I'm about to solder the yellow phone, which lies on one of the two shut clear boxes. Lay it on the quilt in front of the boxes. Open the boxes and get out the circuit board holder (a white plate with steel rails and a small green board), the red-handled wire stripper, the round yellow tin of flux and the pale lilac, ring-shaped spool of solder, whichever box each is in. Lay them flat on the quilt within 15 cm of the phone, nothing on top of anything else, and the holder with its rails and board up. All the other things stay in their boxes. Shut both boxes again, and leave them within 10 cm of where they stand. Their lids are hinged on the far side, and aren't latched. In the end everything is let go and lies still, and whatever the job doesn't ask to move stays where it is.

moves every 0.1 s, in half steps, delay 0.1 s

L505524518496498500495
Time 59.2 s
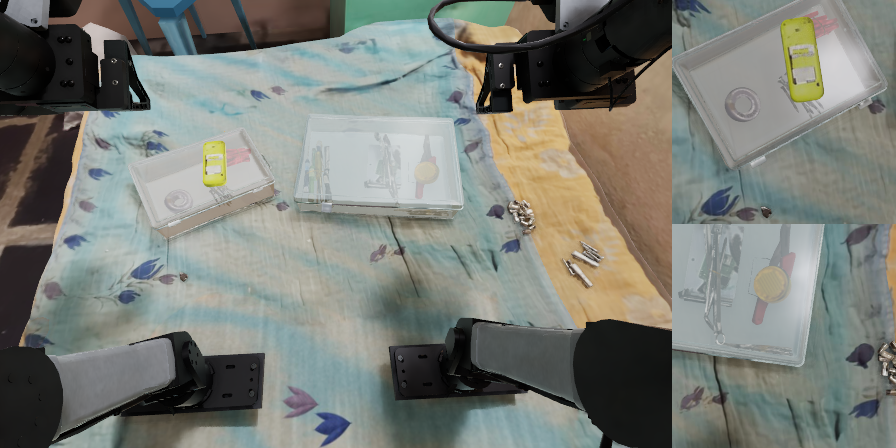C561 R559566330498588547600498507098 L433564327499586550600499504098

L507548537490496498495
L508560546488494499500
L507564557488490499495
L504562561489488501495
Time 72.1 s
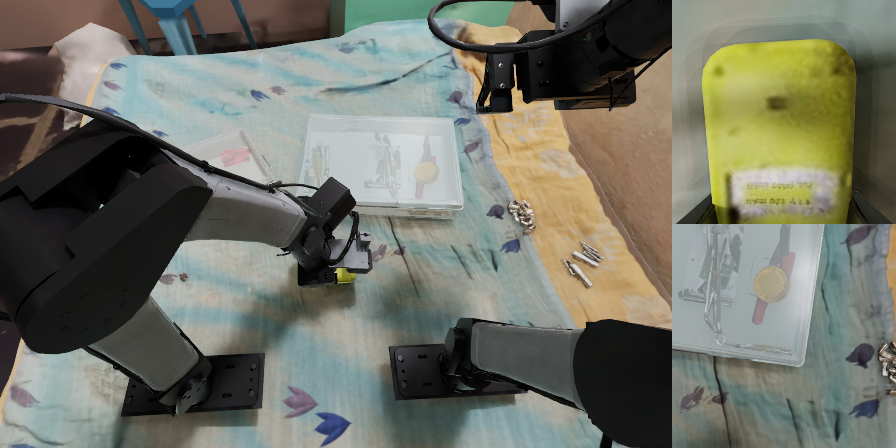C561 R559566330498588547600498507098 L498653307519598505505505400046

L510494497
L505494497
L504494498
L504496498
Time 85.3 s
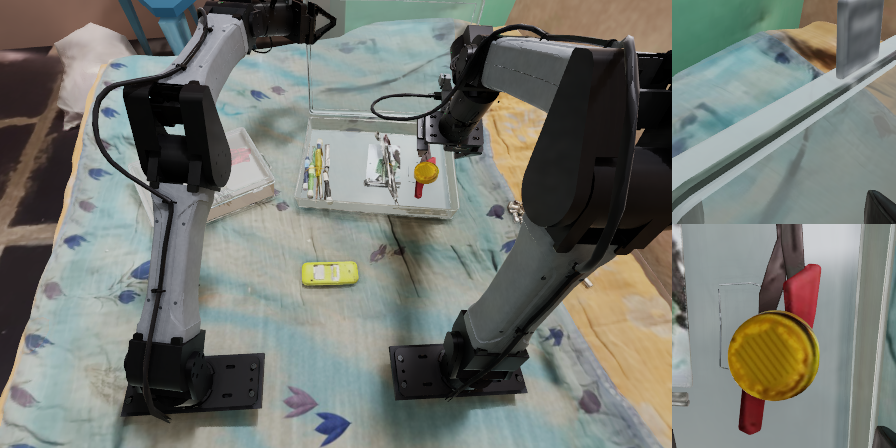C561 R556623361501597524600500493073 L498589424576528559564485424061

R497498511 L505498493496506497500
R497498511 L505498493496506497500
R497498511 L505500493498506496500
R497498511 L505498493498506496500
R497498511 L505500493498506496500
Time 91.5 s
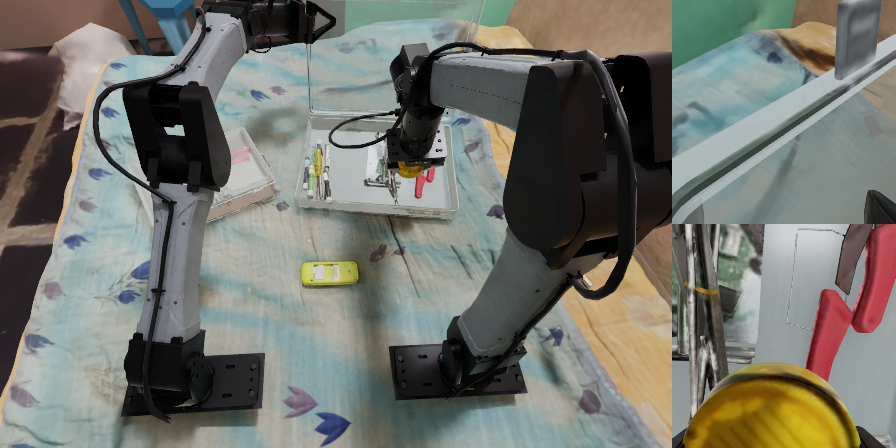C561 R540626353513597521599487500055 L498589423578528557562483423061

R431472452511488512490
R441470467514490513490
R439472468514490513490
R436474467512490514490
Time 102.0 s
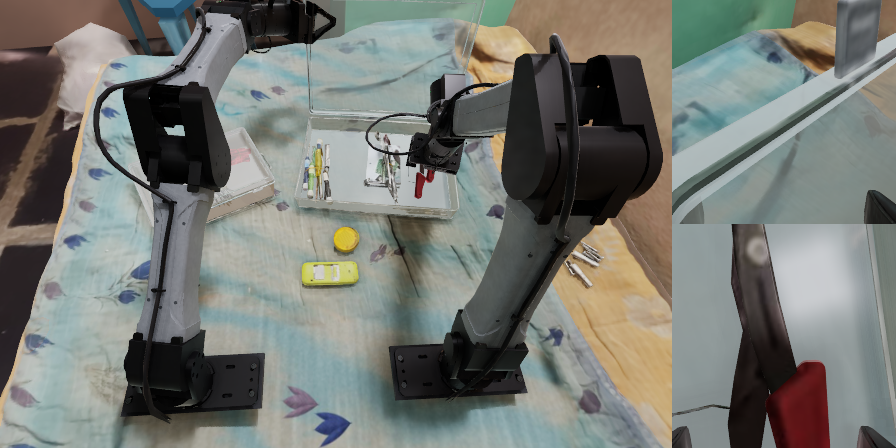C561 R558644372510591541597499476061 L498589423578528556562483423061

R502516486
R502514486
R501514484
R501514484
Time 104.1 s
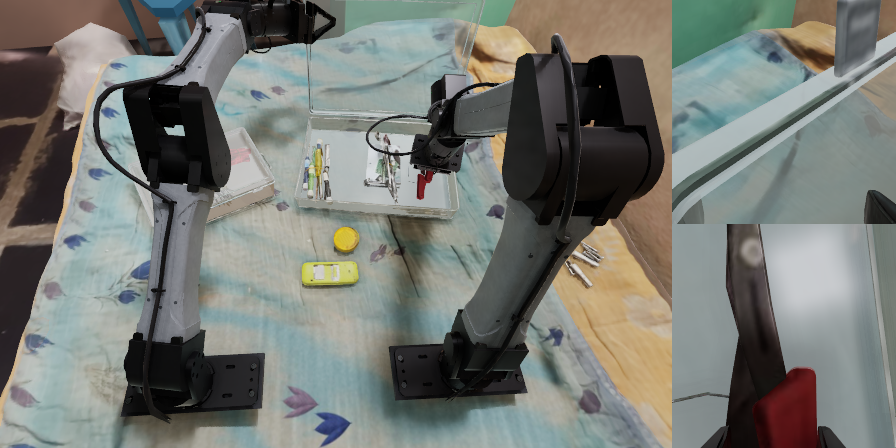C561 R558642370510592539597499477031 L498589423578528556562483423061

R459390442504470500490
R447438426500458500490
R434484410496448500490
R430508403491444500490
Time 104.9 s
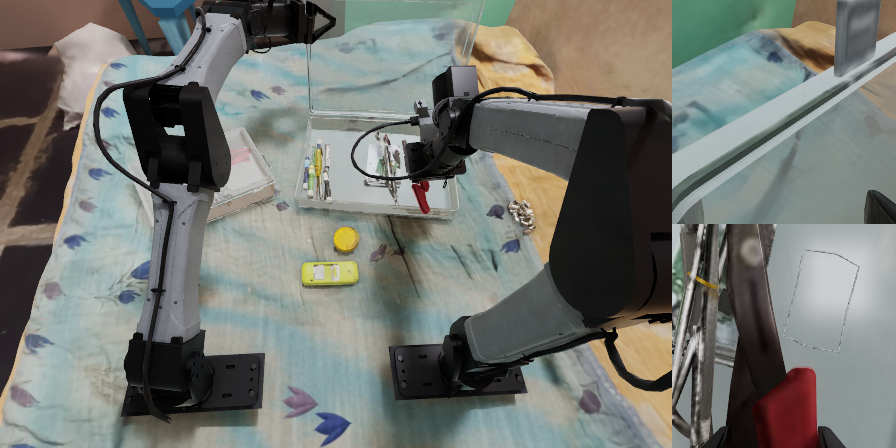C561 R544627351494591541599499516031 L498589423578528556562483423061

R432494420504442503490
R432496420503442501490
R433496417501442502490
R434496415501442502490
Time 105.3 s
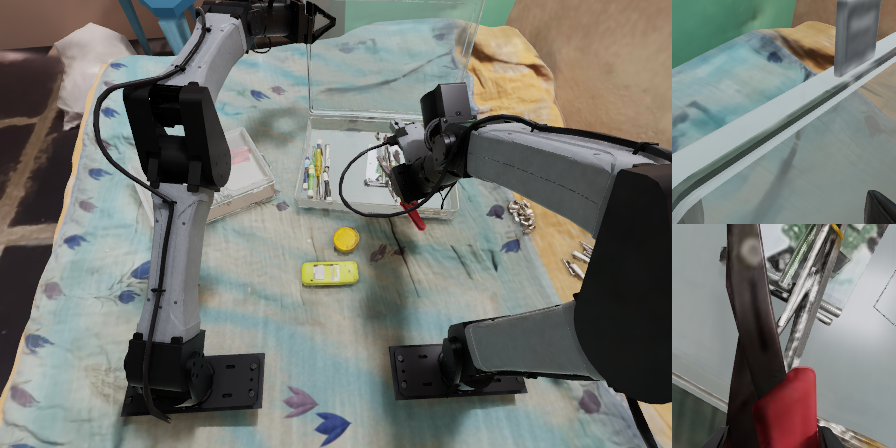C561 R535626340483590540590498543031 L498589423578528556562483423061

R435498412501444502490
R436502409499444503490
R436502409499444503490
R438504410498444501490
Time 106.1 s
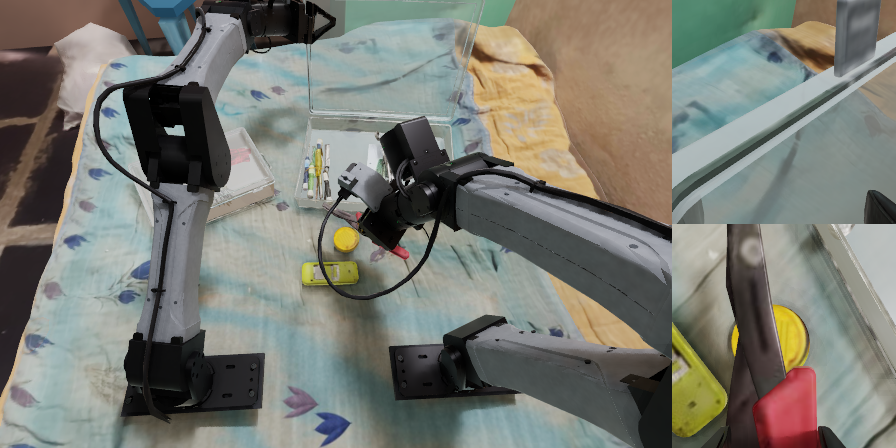C561 R515625318465589527554495584031 L498589423578528556562483423061

R447506406496446502490
R447508406496446502490
R450516406496448500490
R450524406496450500490
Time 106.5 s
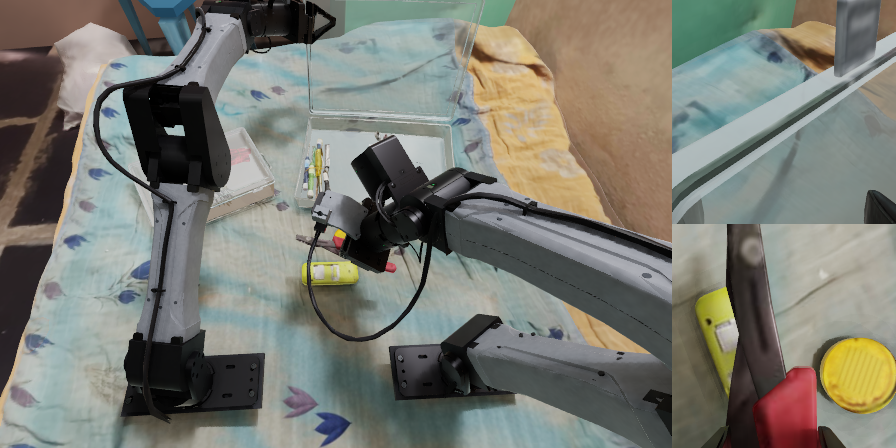C561 R505626307458589517528494596031 L498589423578528556562483423061

R468522429496464500490
R475542446496474502490
R476560458499480503490
R475578455499480503490
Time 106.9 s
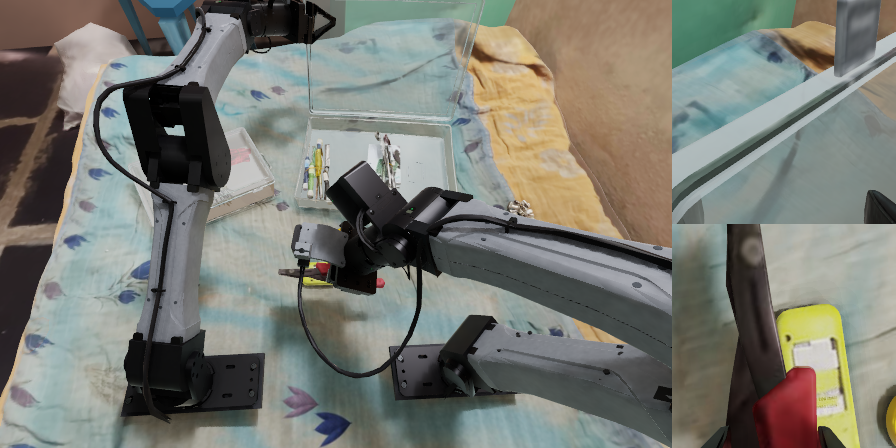C561 R500630297457590508509495599031 L498589423578528556562483423061

R479552468500486504490
R479542486502494508490
R480536497505498509490
R487548491501498506490
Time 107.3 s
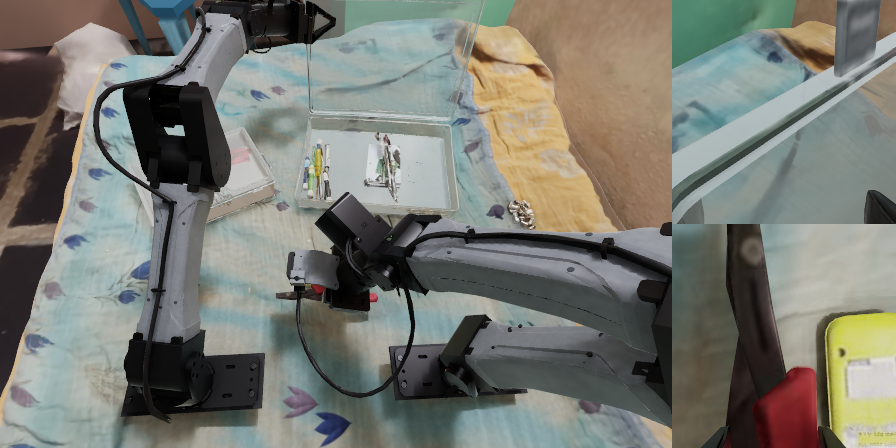C561 R497640292457590504501496600031 L498589423578528556562483423061

R494546488
R491534491
R489524492501502506490
R491520491
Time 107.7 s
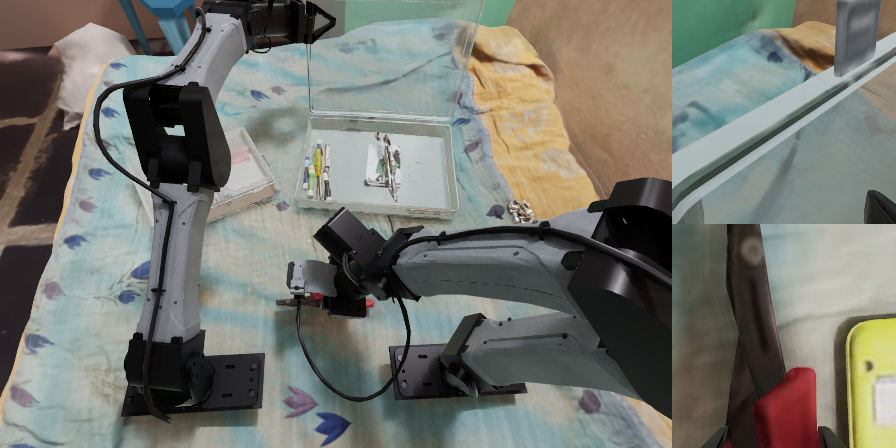C561 R496647292457590504500496600031 L497589423578528556562483423061

R495520491
R500520491
R502522490
R503522487
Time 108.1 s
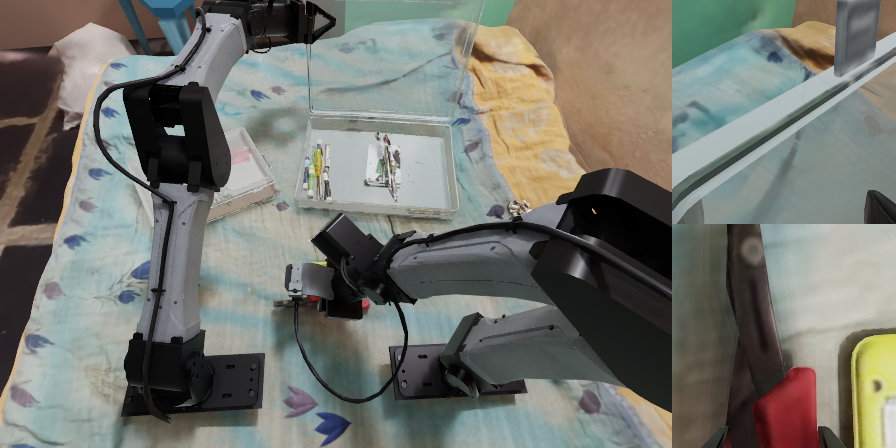C561 R495649292456589504500495600031 L497589423578528556562483423061

R503516487
R503510489
R504506491
R506506490
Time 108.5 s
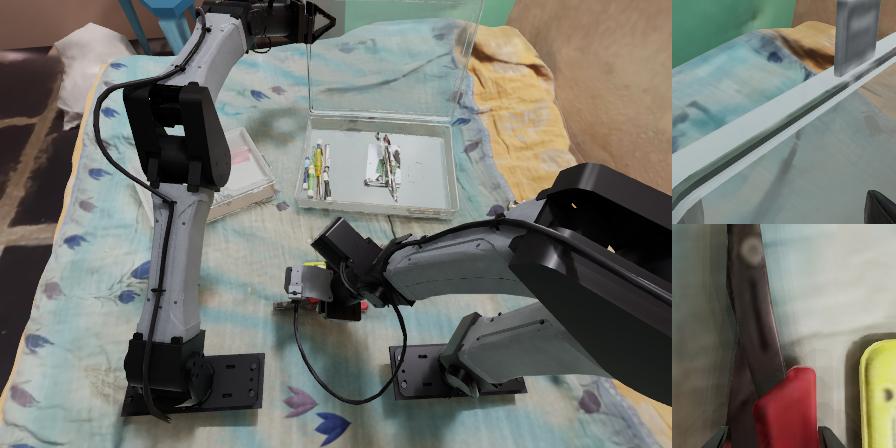C561 R494651292455589505500495600031 L497589423578528556562483423061

R508508489
R510508488
R510508488
R510508488
R510508488
R510508488
R510508488
R510508488
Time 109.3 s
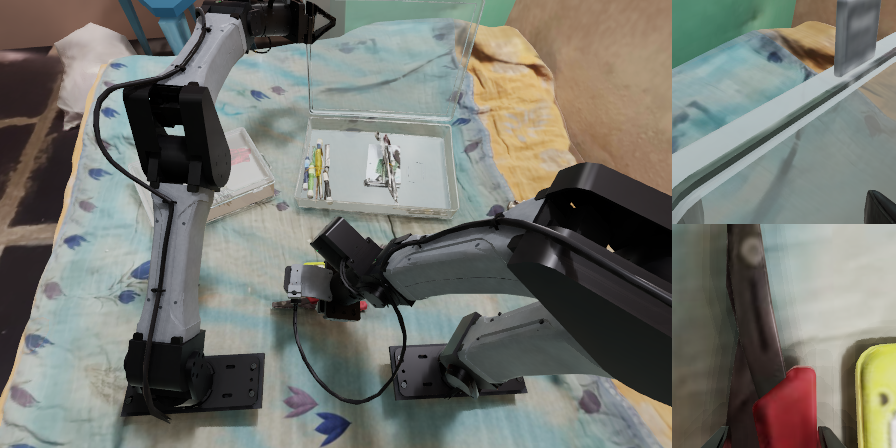C561 R494651292455589505500495600031 L497589423578528556562483423061

R508506489
R505504493
hold
hold
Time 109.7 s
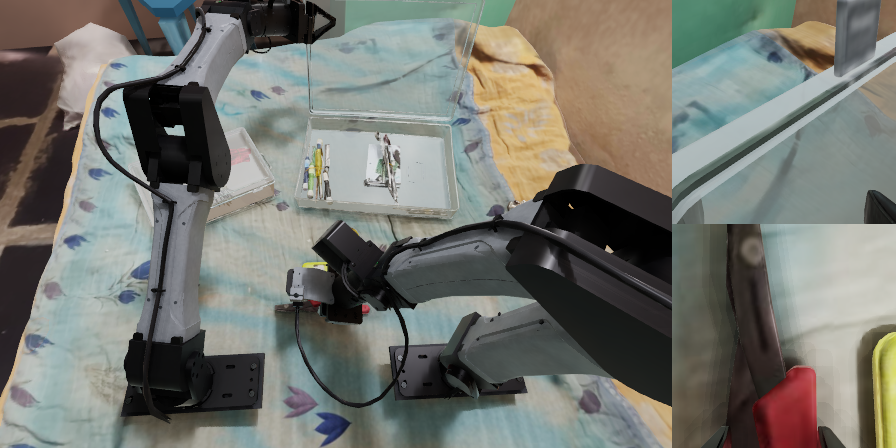C561 R495652290456589504501496600031 L497589423578528556562483423061

hold
R501498497500500500517
R501498497500500500517
R499498498500500500515
hold
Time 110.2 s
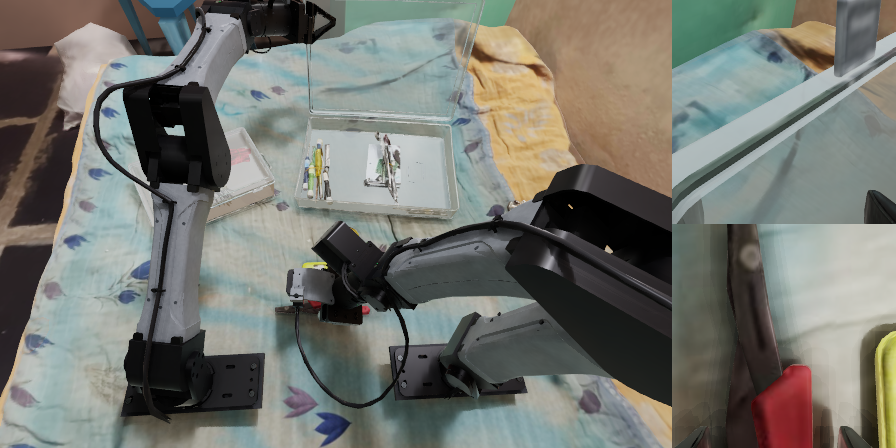C561 R495652290456590504501496600047 L497589423578528556562483423061

hold
hold
R500450500
R501404502
R499362503
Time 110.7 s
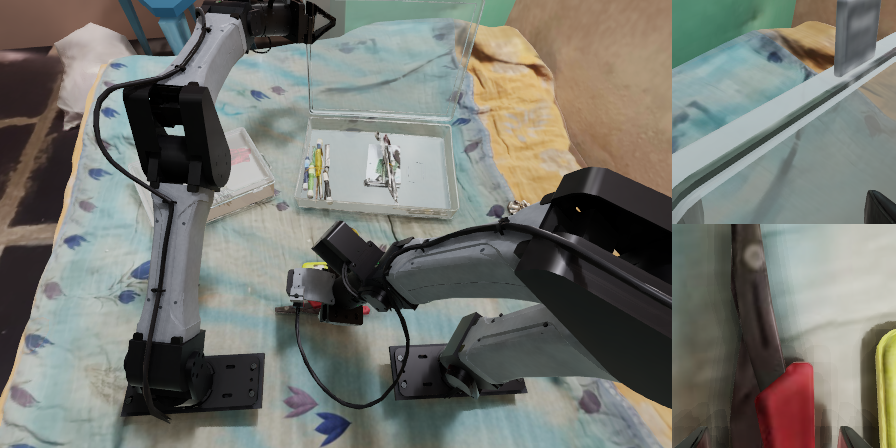C561 R495649290455589504501496600047 L497589423578528556562483423061

R505354497
R534380501488510486500
R556402508483520480500
R567442531480534479500
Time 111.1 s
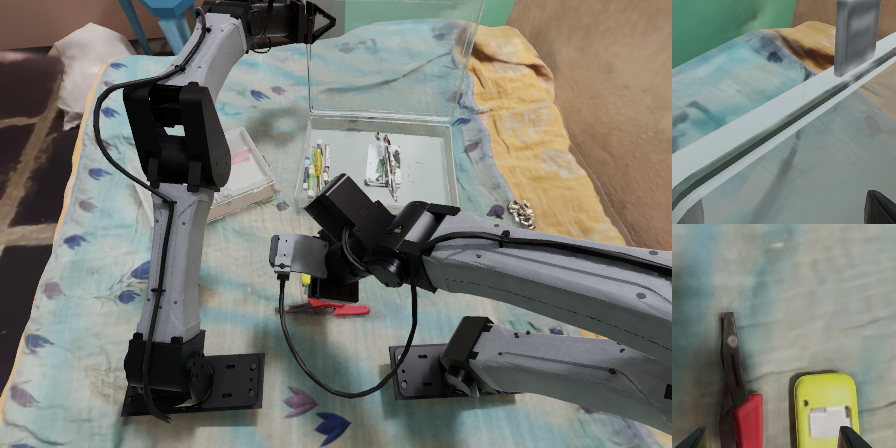C561 R491624295449586510503491599047 L497589423578528556562483423061

R572468549480542483500
R558492534484534486500
R550502540485534488500
R542500551488538490500
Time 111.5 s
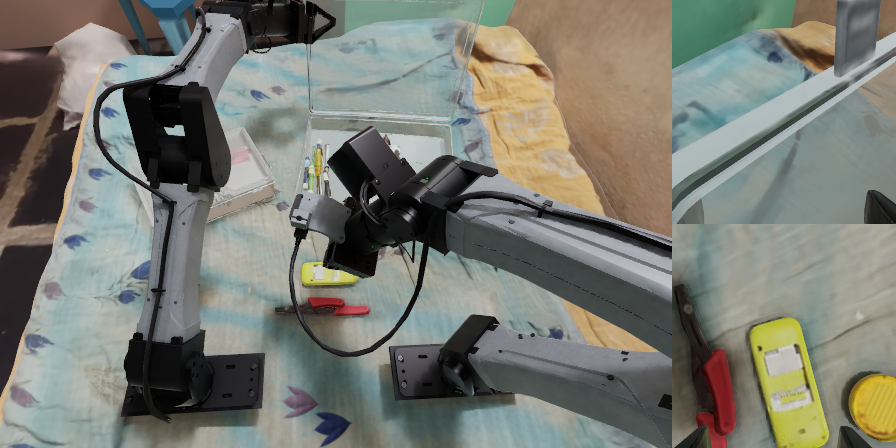C561 R500618302457589513522496597047 L497589423578528556562483423061

R533496548492532493500
R535492556493536495500
R538492561493538495500
R531492552494532496500
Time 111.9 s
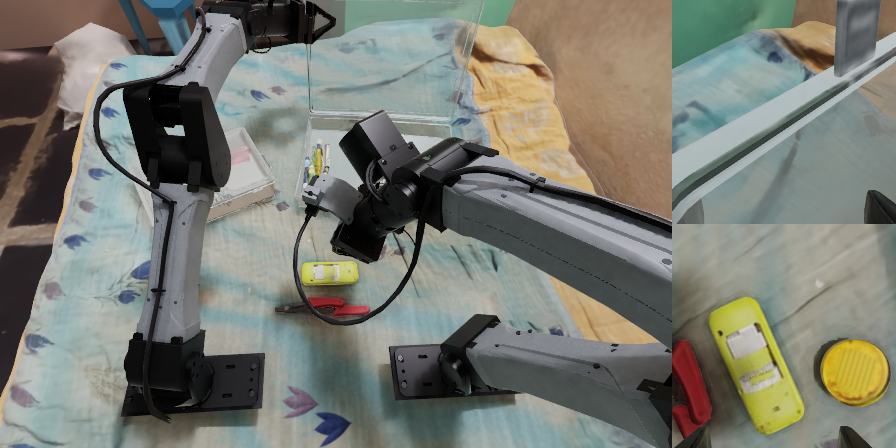C561 R505618310462591517539499592047 L497589423578528556562483423061

R534494559493536495500
R536494562493538495500
R529494553494532496500
R536494558494536496500
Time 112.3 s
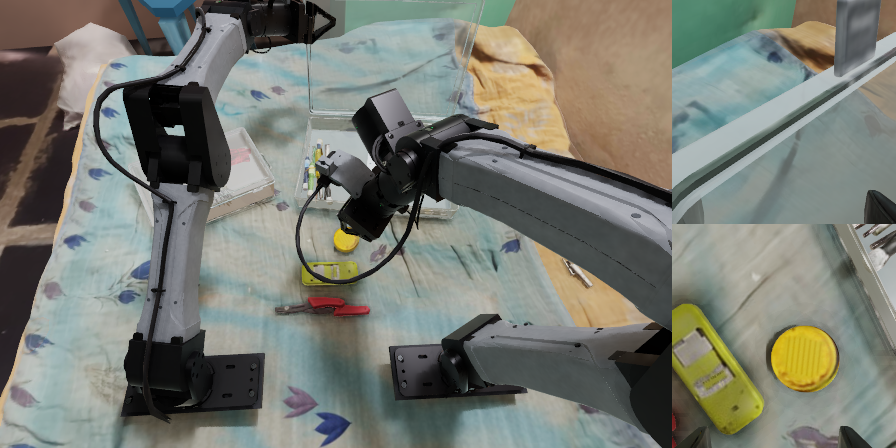C561 R510618320468592520555501583047 L497589423578528556562483423061

R539492563494540496500
R532492553495532496500
R537494560495538494500
R541494562493540495500
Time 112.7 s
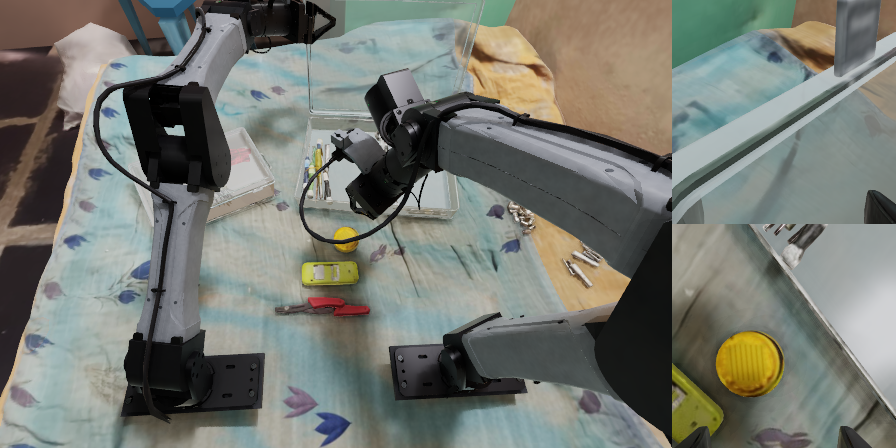C561 R515618329473593524569502572047 L497589423578528556562483423061

R534494554494534496500
R542496560493538495500
R542496560493542495500
R534496550493534495500
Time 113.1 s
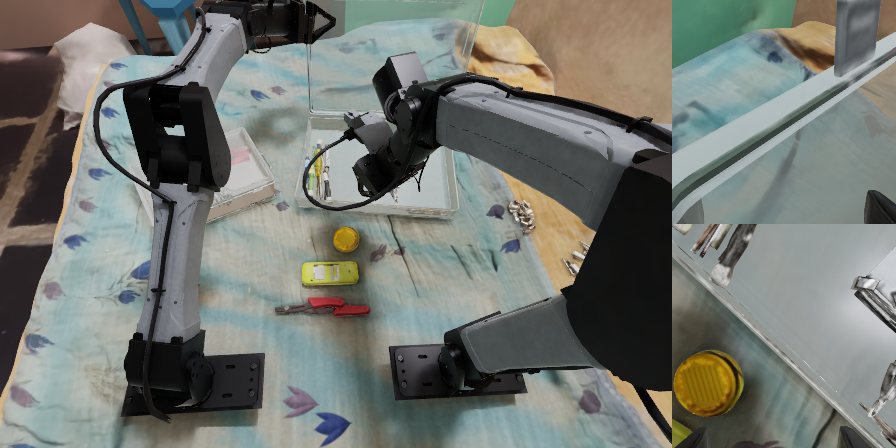C561 R519618338478594526581502559047 L497589423578528556562483423061

R542498555493538495500
R546498560490542494500
R539498550491536496500
R541498549493536495500
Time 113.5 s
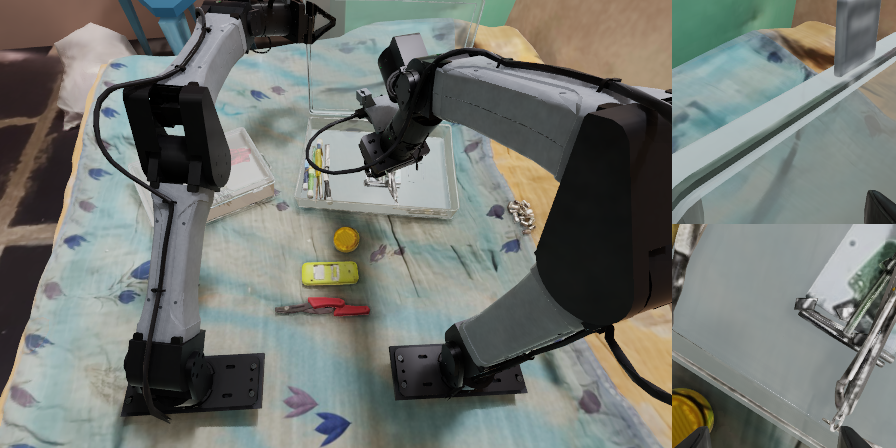C561 R523617348485595527590502543047 L497589423578528557562483423061

R540500538491534496500
R539498545491536496500
R533500530493528495500
R530502523493524495500
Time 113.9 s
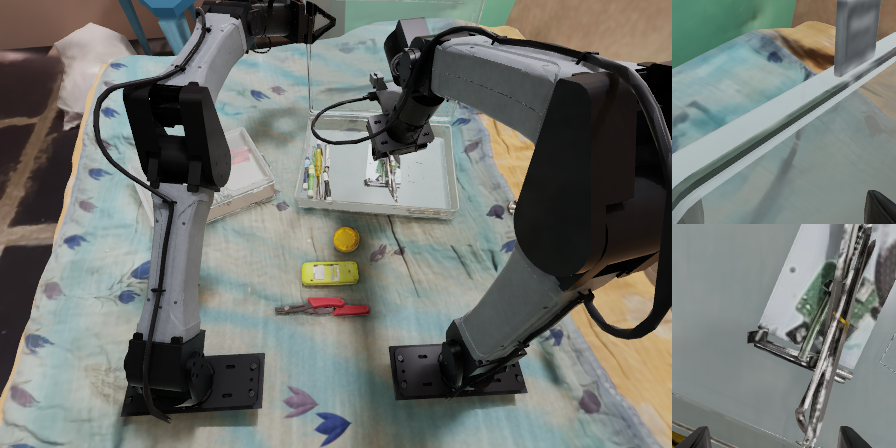C561 R527617356490595528596502528047 L497589423578528557562483423061

R527502518491520496500
R527502522493520495500
R528502519493518495500
R525502514493516495500
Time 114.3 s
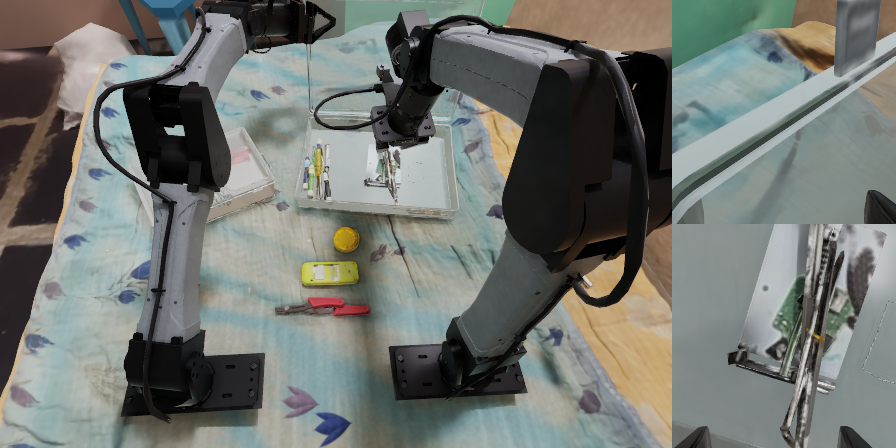C561 R529617360493596527598502519047 L497589423578528557562483423061

R525502514493516495500
R525502514494514496500
R524502512494514496500
R522502509494512496500
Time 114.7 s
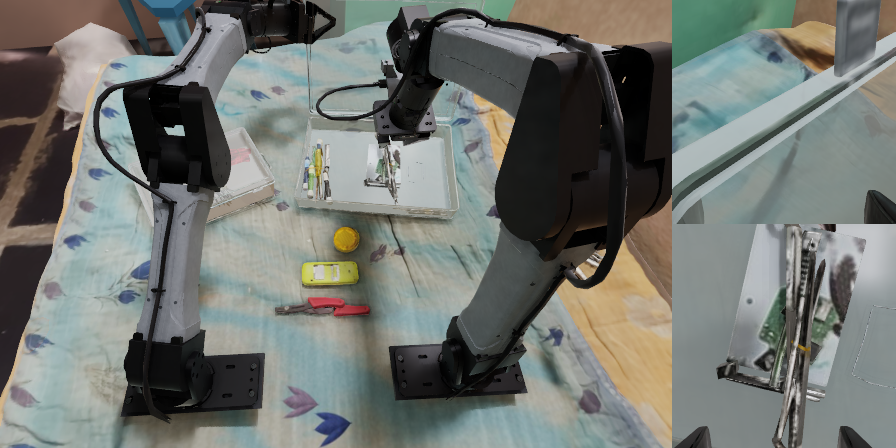C561 R531617363495596527599501513047 L497589423578528557562483423061

R518502504494508496500
R516504501494506496500
R515504499495504496500
R515504499495504496500
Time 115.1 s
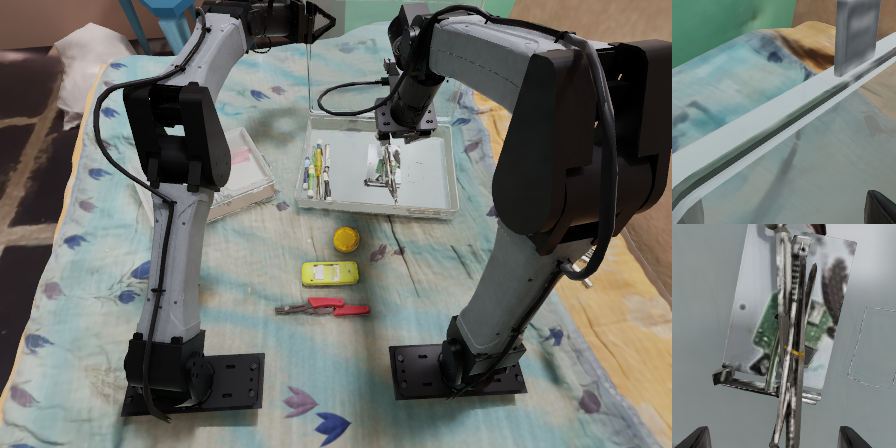C561 R532617363496596526599501510047 L497589423578528557562483423061

R515502499495504496500
R515502499495504496500
R515502499495504496500
R513502500496504497500
R513502500
R513502500
R513502500
R513502500
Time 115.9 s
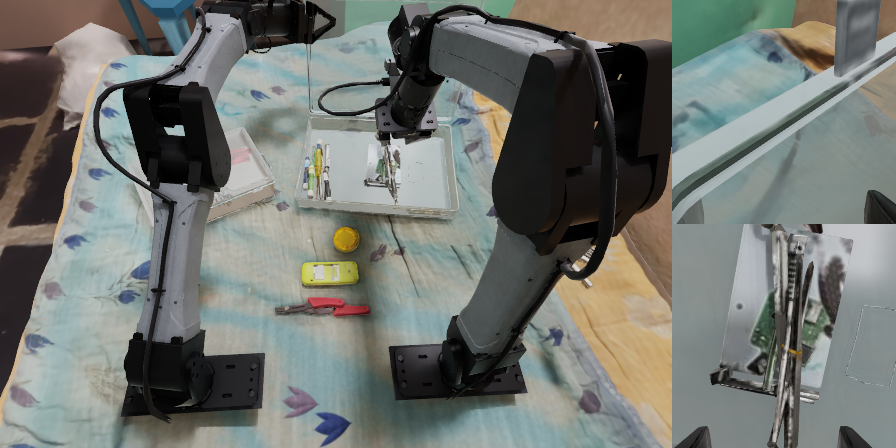C561 R532617363497597526600501509047 L497589423578528557562483423061

R512502501
R507502501
R504502498
hold
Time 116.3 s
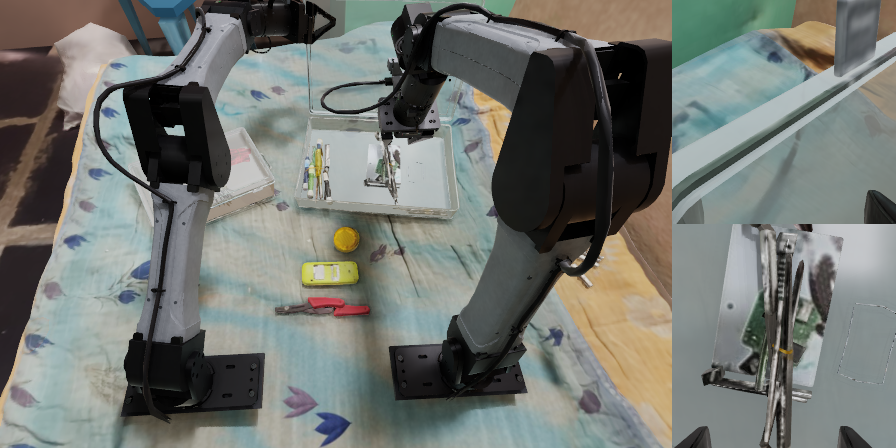C561 R533617364498597525600500508047 L497589423578528557562483423061

hold
R502530504
R501560506
R500584509
R503590510
R501574515
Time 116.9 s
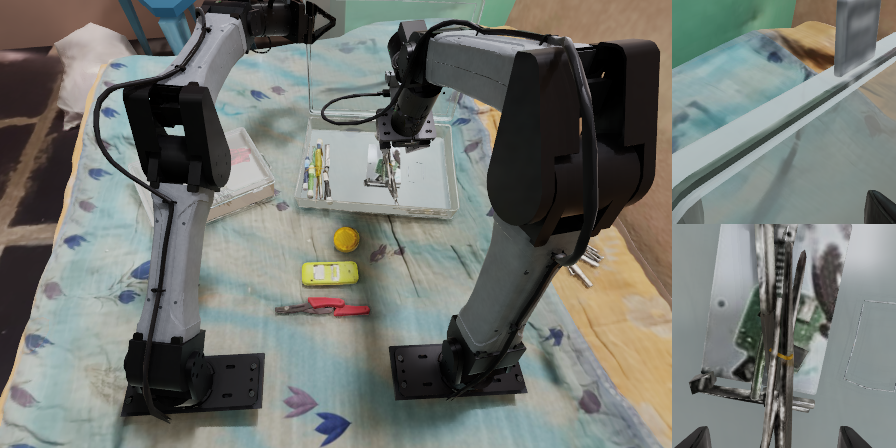C561 R533625363498597522600500508047 L497589423578528557562483423061

R499554521507498501500
R498542519507498501500
R498536514
R500534509
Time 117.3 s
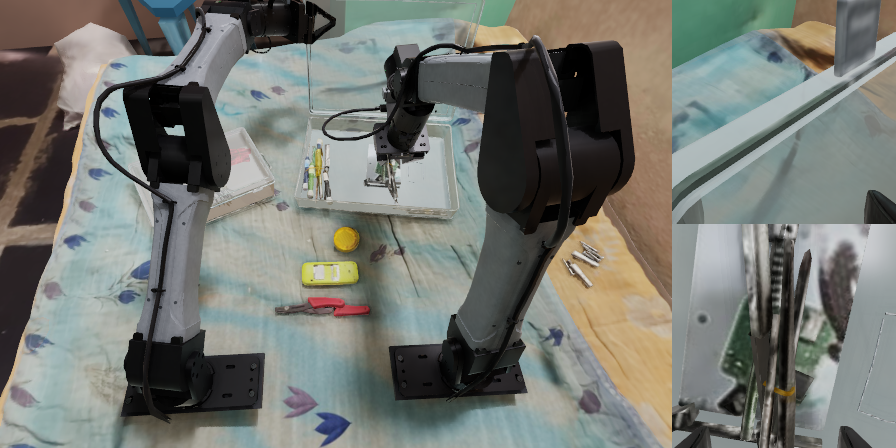C561 R533634365498597523600500508047 L497589423578528557562483423061

R501532506
R502526504
R501526502
R501526502
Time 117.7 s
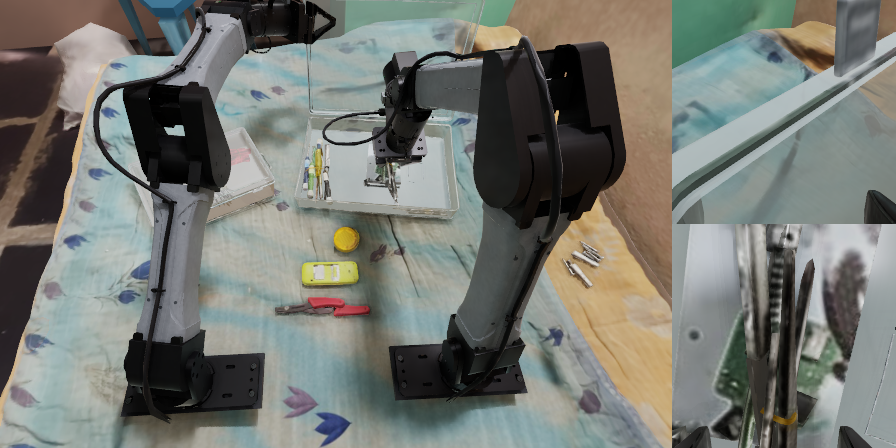C561 R533637366498597524600500508047 L497589423578528557562483423061

R500530500
R501526497
R501520497
R501514497
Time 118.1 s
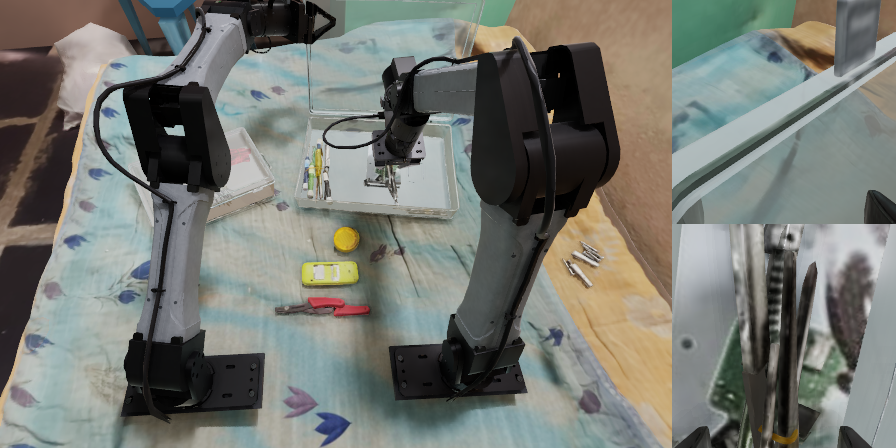C561 R533639366498597524600500508047 L497589423578528557562483423061

R501512497
R501512497
R500512496
R500512496
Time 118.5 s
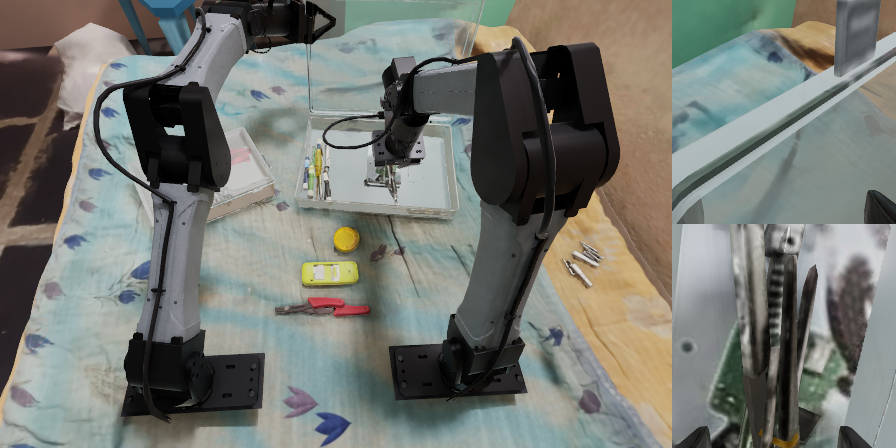C561 R533639367498597525600500508047 L497589423578528557562483423061

R500512496
R502512495
R500512496
R500510496
R501510497
R501508497
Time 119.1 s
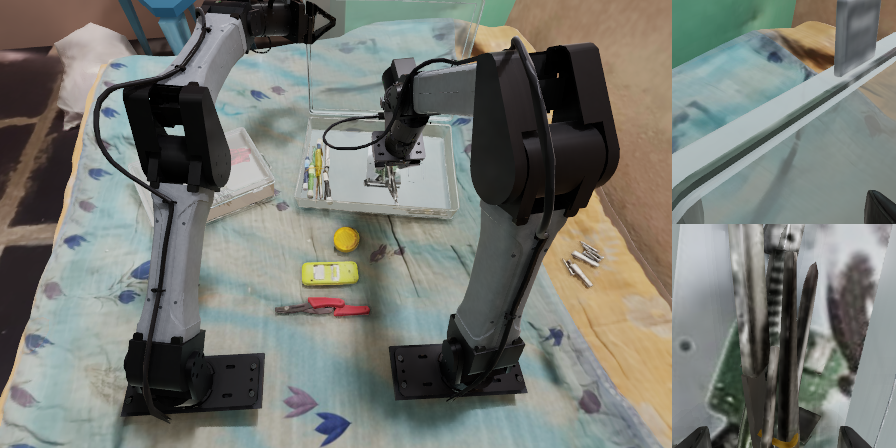C561 R533640367498597525600500508047 L497589423578528557562483423061

R501508497
R501508497
R501508497
R501508497
R501508497
R501506497
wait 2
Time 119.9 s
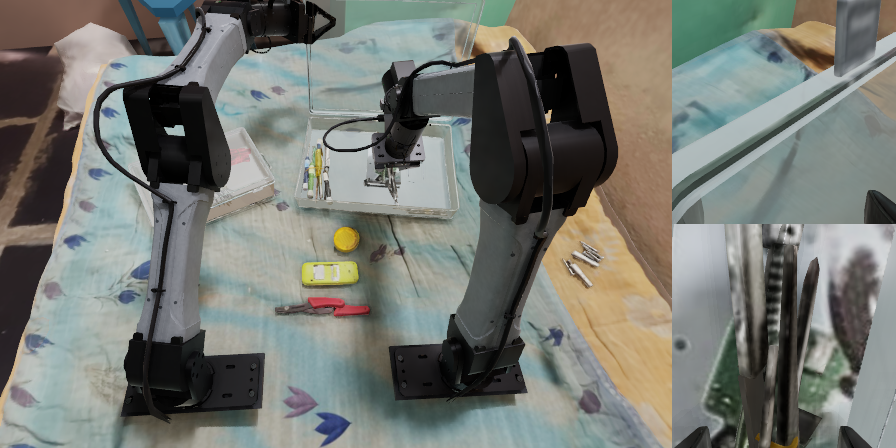C561 R534641366498597524600500508047 L497589423578528557562483423061

hold
hold
hold
R499500498500500500460
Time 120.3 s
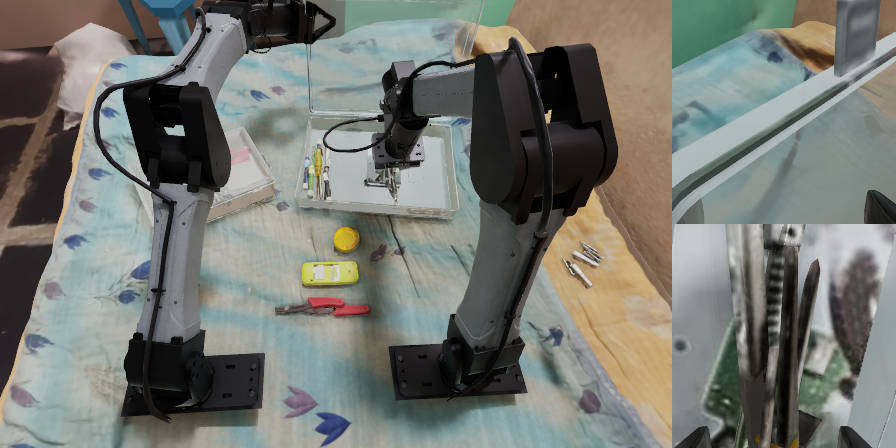C561 R534641366498597524600500509047 L497589423578528557562483423061

R499500498500500500460
R500498500500500500474
R500498500500500500487
R500498500500500500487
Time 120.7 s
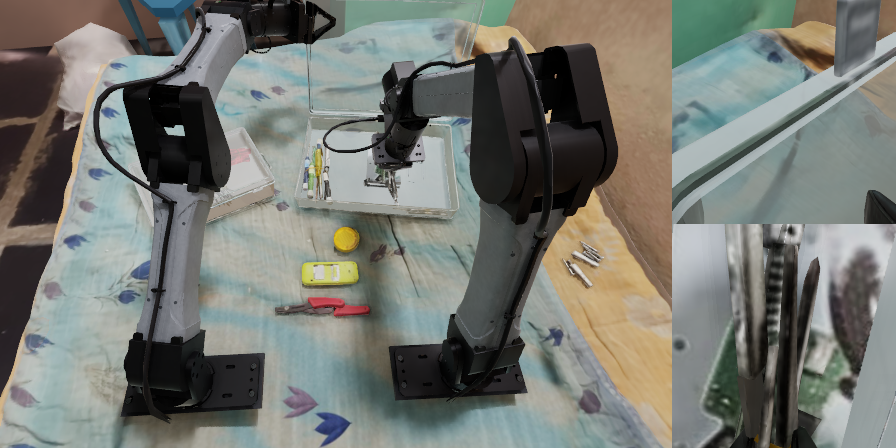C561 R534641366498597524600500509014 L497589423578528557562483423061

R500498500500500500487
R500462504
R499426512
R499420512
R498424514
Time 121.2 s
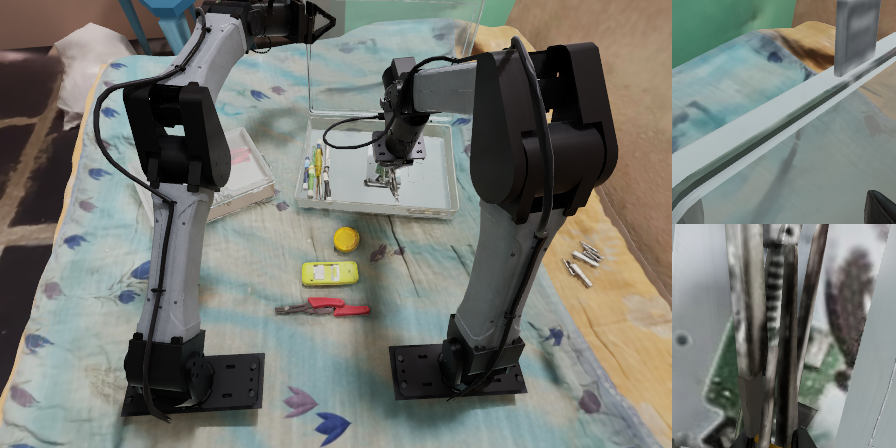C561 R534638367498597523600500509014 L497589423578528557562483423061

R499448503
R501460497
R499462503
R497460508507500501490
